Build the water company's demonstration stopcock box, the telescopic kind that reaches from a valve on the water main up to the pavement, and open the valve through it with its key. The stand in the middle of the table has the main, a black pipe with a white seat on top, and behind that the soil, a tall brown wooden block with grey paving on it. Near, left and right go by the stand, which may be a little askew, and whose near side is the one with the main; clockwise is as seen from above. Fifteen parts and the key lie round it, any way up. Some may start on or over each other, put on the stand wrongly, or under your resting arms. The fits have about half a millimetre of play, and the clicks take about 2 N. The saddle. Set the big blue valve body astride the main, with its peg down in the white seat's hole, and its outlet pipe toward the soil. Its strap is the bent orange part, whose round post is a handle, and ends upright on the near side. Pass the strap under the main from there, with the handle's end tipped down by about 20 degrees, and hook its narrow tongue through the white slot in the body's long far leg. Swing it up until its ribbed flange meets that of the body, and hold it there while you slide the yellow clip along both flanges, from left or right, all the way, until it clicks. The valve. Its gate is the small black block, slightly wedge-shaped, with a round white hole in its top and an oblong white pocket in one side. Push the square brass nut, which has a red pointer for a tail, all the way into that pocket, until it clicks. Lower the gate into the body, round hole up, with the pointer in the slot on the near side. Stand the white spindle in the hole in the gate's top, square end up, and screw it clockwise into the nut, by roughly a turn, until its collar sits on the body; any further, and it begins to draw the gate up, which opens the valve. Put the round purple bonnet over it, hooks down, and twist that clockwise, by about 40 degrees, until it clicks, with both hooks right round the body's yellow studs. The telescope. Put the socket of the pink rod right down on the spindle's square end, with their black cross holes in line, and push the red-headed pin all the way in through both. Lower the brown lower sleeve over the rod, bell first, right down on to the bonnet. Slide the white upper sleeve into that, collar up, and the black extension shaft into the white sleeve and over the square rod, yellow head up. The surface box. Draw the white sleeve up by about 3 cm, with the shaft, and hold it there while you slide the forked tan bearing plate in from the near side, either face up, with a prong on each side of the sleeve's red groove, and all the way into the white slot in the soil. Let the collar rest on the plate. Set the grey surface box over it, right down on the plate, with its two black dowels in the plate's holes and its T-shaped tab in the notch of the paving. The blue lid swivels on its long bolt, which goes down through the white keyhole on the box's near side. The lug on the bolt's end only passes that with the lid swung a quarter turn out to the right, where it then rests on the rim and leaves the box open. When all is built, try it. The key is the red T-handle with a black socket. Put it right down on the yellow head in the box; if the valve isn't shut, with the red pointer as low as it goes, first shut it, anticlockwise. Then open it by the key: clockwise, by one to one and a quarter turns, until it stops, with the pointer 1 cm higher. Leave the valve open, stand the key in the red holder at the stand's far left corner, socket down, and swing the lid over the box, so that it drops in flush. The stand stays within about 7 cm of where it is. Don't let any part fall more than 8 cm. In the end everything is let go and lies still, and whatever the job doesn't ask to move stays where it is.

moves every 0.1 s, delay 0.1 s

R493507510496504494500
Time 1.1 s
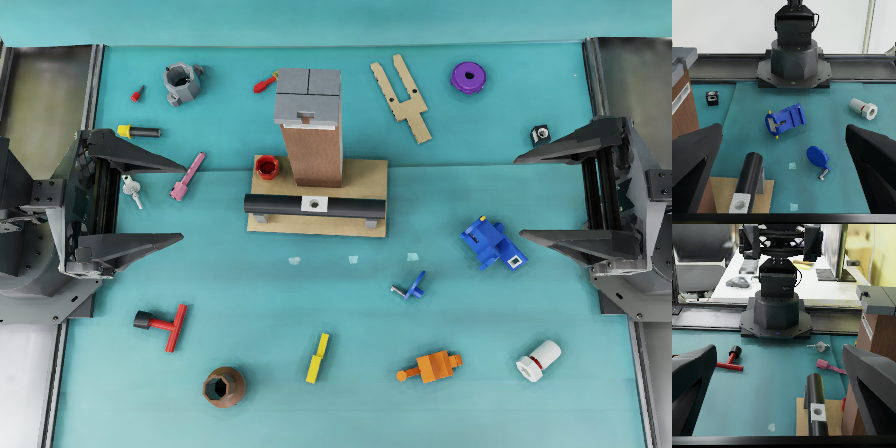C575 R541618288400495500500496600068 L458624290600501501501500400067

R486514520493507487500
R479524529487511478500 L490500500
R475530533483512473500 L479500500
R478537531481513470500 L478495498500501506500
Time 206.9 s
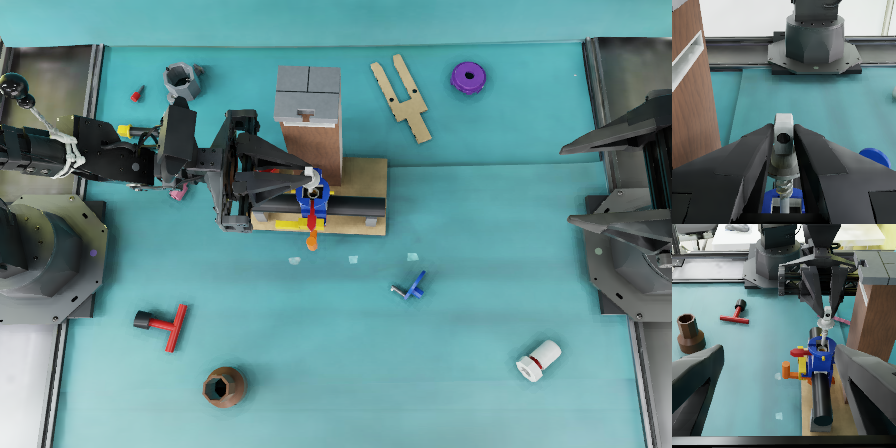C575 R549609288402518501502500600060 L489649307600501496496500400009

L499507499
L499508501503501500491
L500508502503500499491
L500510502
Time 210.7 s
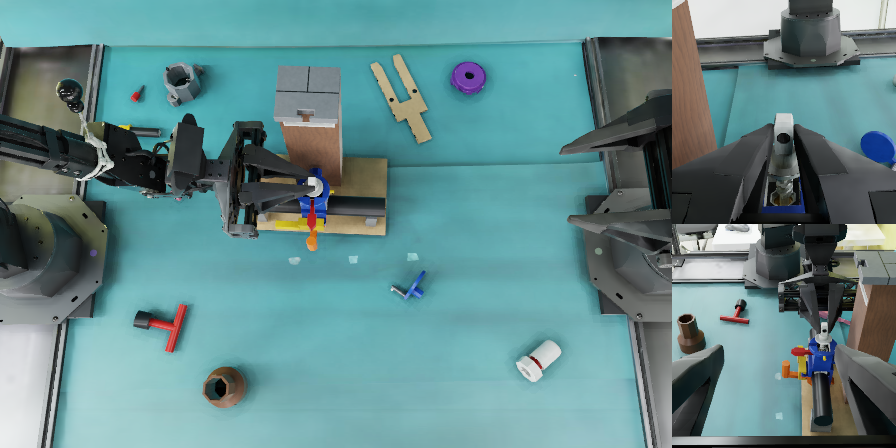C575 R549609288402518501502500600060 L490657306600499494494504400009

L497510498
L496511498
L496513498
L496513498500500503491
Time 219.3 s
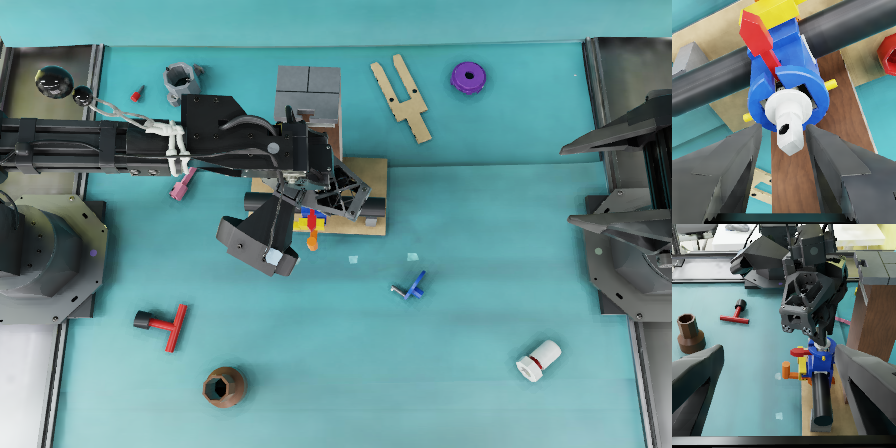C575 R549609288402518501502500600060 L489662306503598518412494547023

L497504499
L497504499
L498503499499475497500
L499502499499450492500
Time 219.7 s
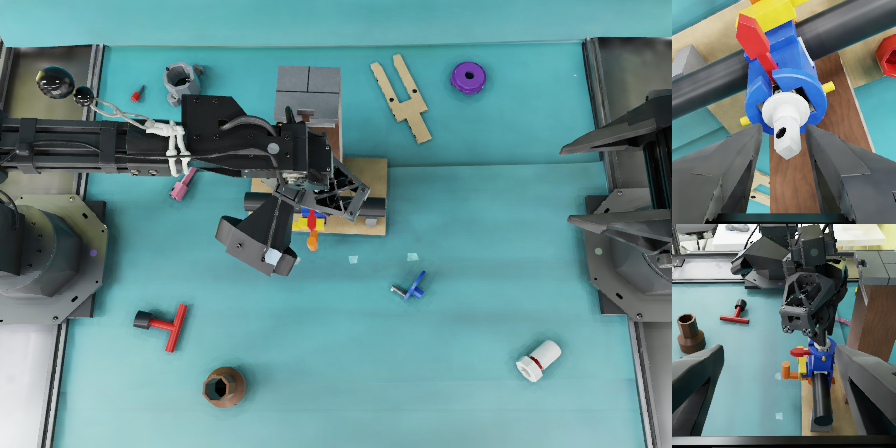C575 R549609288402518501502500600060 L489663306502598518410494543023

L499502499499436489500
L500501499499434488500
L501500499499459492485
L501500498499485497485
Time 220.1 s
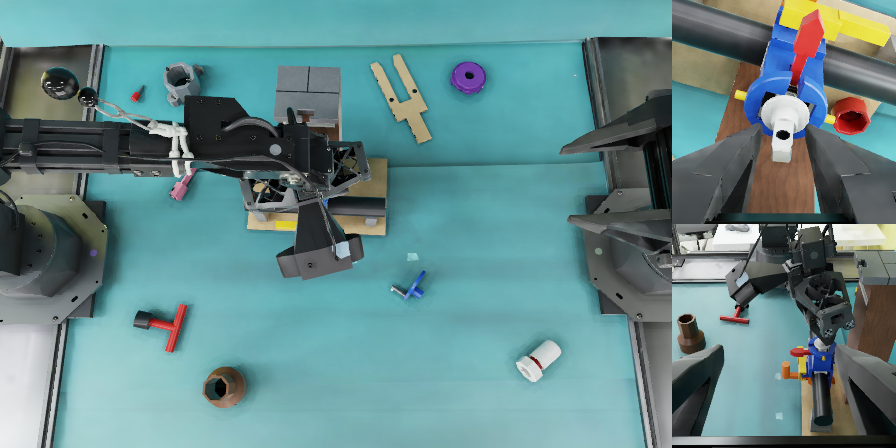C575 R549609288402518501502500600060 L489663307501598518405506470019

L501499498500497499493
L502499498500498499495
L501500499500499500495
L501500499500499500495
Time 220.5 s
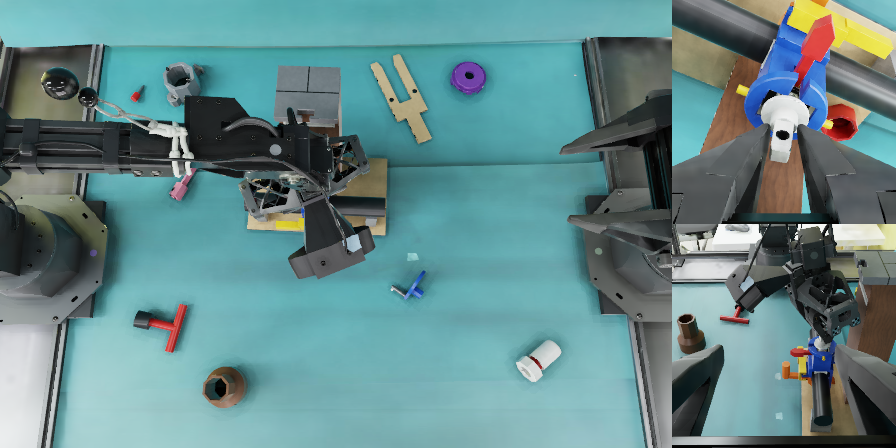C575 R549609288402518501502500600060 L489663307501598518407508463014

L501500499500525504490
L501501499501550509490
L500501499501564512504
L499501499502566512500
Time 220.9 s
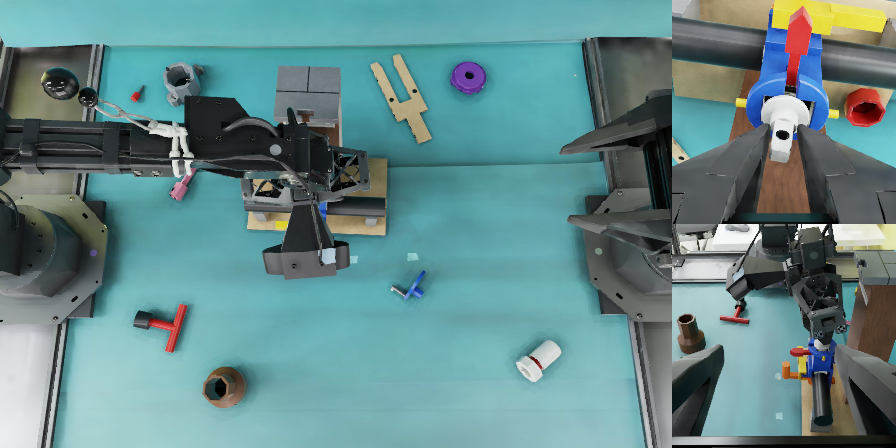C575 R549609288402518501502500600060 L489663306502598518400501502014

L498501500501541508514
L498501500501516504509
L498500500500503501505
L498500500
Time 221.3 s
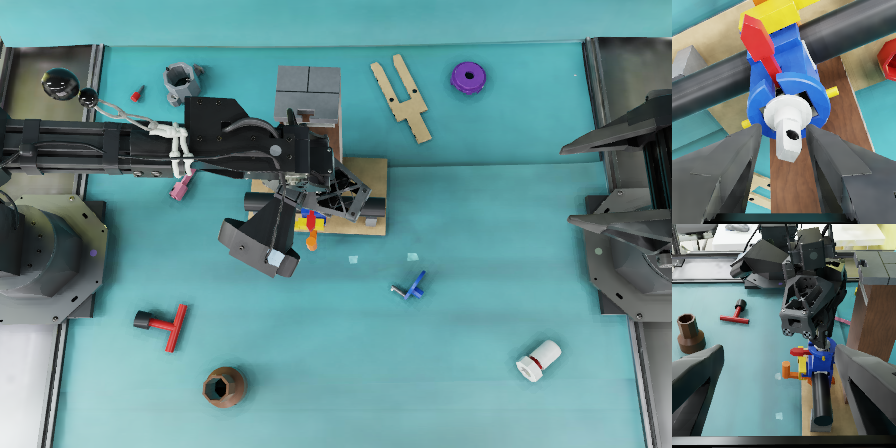C575 R549609288402518501502500600060 L489664306502598518411493546024

L498500501
L498500500
L499500500500476496500
L499500501499450491500
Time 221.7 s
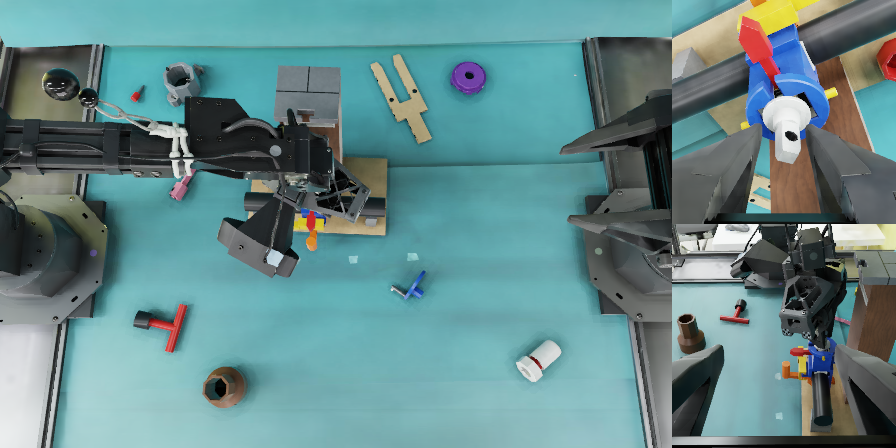C575 R549609288402518501502500600060 L489664306502598518410494542023

L499499500499437489500
L499500500498434488500
L500500499499459492500
L501500499500484497500
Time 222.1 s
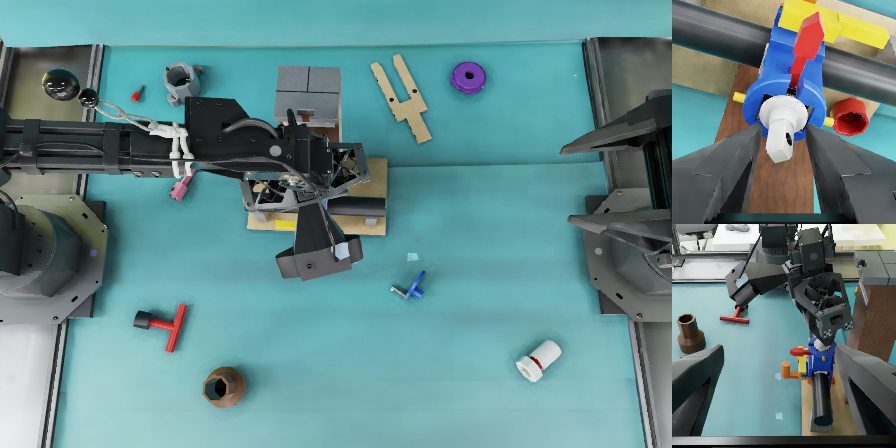C575 R549609288402518501502500600060 L488664306501598518405506471023

L501500499500497499500
hold
hold
L502500499
hold
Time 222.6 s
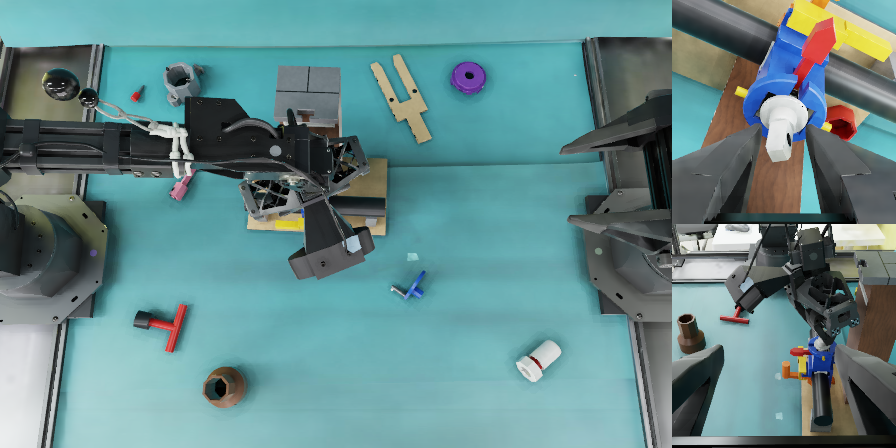C575 R549609288402518501502500600060 L488664306501598518407508463023

L501501499500500500485
L501501499500501500485
L501502500500522503492
L501502500501542507495
